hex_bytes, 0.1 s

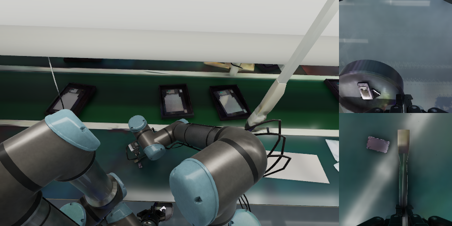R -73 915 459, 16 98 9, -53 0 85, 9. L -58 973 177, 4 82 56, -100 3 1, 6. Camera 935, 2 78 62, 100 -2 0

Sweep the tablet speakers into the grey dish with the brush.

80377A7FD7EE7F37B5FFF800800800800800800FFF
